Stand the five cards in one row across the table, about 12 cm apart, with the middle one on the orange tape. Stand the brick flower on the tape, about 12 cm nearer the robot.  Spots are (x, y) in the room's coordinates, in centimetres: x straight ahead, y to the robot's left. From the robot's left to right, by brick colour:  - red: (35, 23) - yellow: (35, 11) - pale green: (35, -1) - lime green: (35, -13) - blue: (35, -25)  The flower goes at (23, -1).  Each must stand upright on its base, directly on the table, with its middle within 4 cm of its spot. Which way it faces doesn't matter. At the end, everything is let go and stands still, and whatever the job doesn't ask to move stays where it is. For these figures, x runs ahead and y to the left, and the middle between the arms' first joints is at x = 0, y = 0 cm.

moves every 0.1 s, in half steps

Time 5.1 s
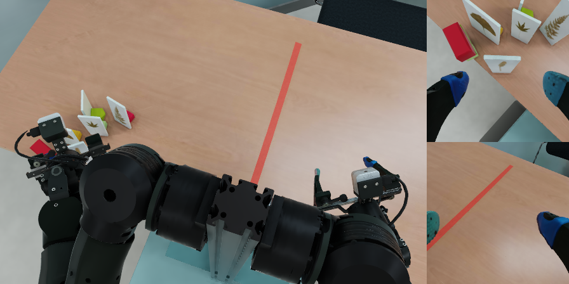C567 R564687314483530594597490521096e560655217 L421698325473575560592502539075e448654242

L487506492498504494500e482480495
L484504490497504497500
L490502495
L497500497
hold
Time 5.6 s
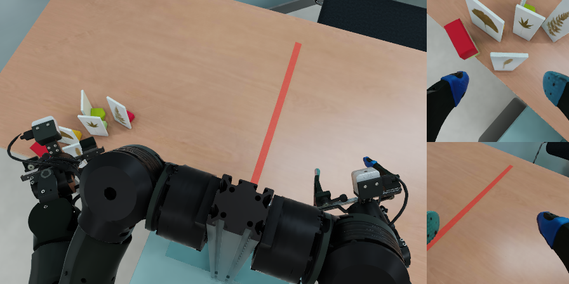C567 R564687314483530594597490521096e560655217 L419698324475577559593500538075e446652242

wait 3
L500516513
L501536523500502500500
L499550530
L495554531
L494548527
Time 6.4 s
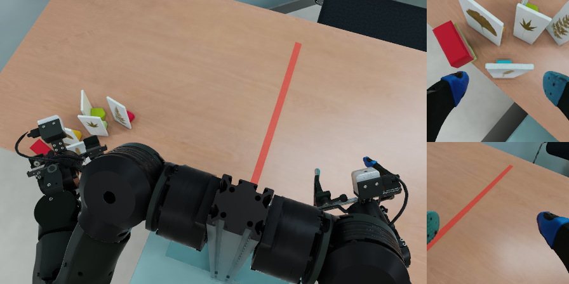C567 R564687314483530594597490521096e560655217 L417707329475576560593501537075e444656247

L495542523
L495532516
L496526514
L499514509500502500460
L501506504500502500460
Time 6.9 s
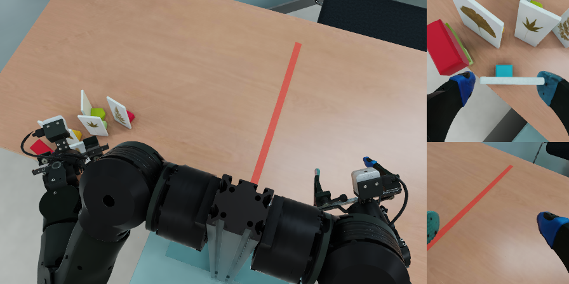C567 R564687314483530594597490521096e560655217 L416713332476576560593500537055e443660251

L501500502500502500460
L501500502500500500460
L501500502500500500460
L501500502500500500460
L501484502
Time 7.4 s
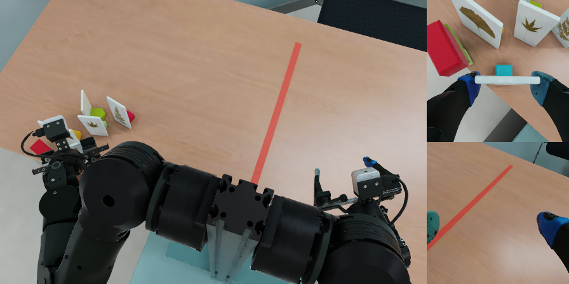C567 R564687314483530594597490521096e560655217 L417713332476576560593500536048e443659251

L501466502
L501444502
L497430503
L499452503
L499480503
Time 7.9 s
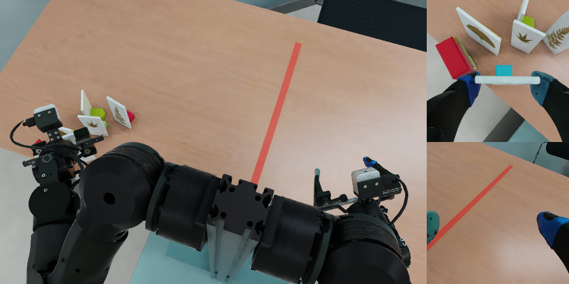C567 R564687314483530594597490521096e560655217 L416702333476576561593500536048e442657250

hold
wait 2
L522502503500504500490
L545502508500508500490
L568500514499512498490
L576498515501512497490
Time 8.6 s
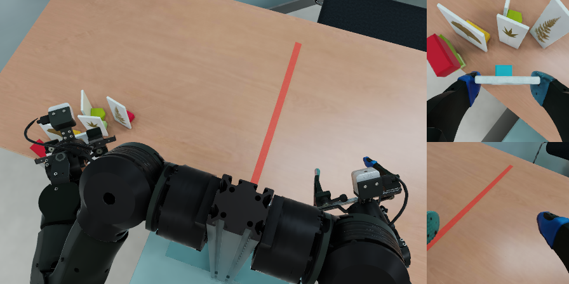C567 R564687314483530594597490521096e560655217 L425702334479576561595501531048e442657249

L573496516502512499490
L573498516502512499490
L575498517502512499490
L581498518501514497490
L555498514501508497490
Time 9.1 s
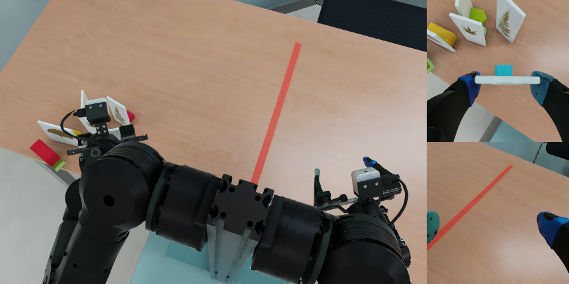C567 R564687314483530594597490521096e560655217 L442703337485577563598501522048e444660251

L553498514501508497490
L564498515502510499490
L581498518501514497490
L554496512501510497490
L552496512501510497490
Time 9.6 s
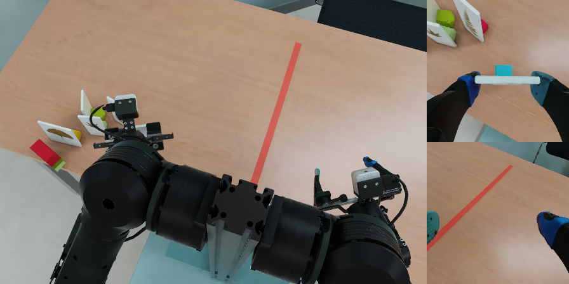C567 R564687314483530594597490521096e560655217 L455703339490577563599501514048e446664255

L562498516502510499490
L582498519501514497490
L553496514502510499490e530524515
L552498512501508497490e537524511
L563502511501508497490
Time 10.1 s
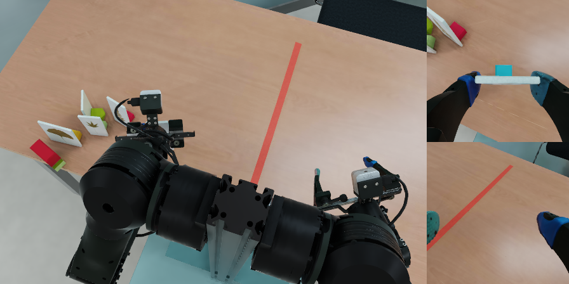C567 R564687314483530594597490521096e560655217 L469703342495576564600501506048e451669260

L581500518501514497490
L552502510499510498490
L551500513502508499490
L561502514502508499490
L583500515501514497490
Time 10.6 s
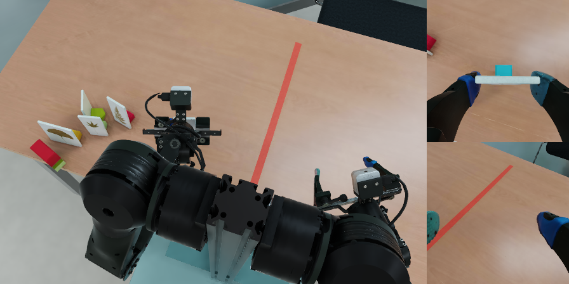C567 R564687314483530594597490521096e560655217 L485703345501576565600501497048e457673266

L552500510500510500490
L552500510499508498490
L563500513500510500490
L581498518501514497490
L552498512502508499490
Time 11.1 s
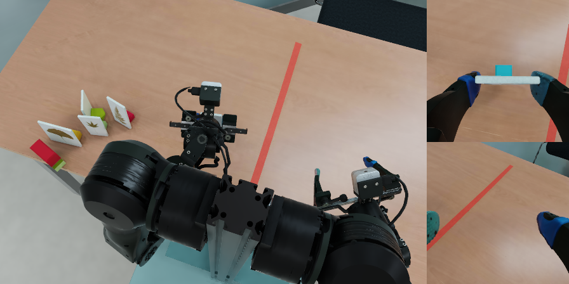C567 R564687314483530594597490521096e560655217 L499703348508576564599500488048e464676273

L550498511500508500490
L561500512500510500490
L579496516501514497490
L550498511502508499490
L551500513503508501490e516502537
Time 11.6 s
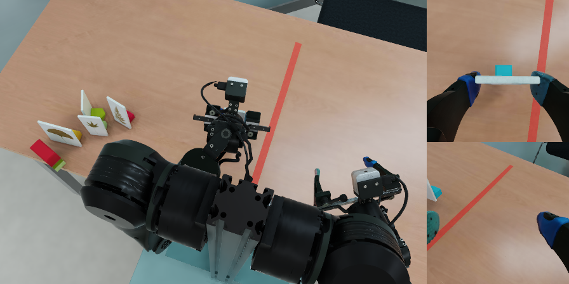C567 R564687314483530594597490521096e560655217 L513704350512576563598500481048e472677279

L563504513501510502490e521500544
L577500517500514500490
L573508516500512500490
L566514514502512499490
L554516512502510499490
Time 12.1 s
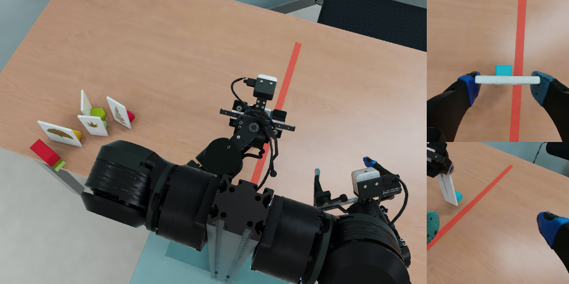C567 R564687314483530594597490521096e560655217 L528706353518576562596500472048e479676286

L530508507e509496527
L523512505501504502490e502496525
L518516509
L516518505501504502490
L516514503
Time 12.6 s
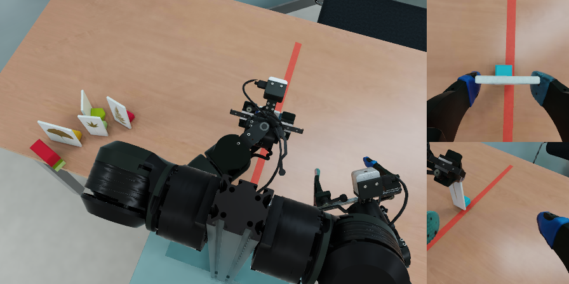C567 R564687314483530594597490521096e560655217 L533710354519577561595500469048e481676290

L514510504
L509510503
L508510504e496498512
L506512504e494498513
L502510506
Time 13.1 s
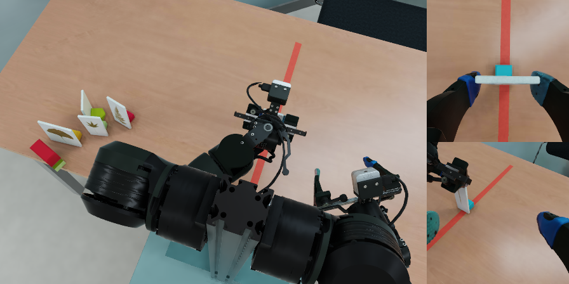C567 R564687314483530594597490521096e560655217 L536713354521576561595500468048e481675291

L499506504503502501527
L498504501500502500527
L498502501500500500523
L501500502500500500505
hold
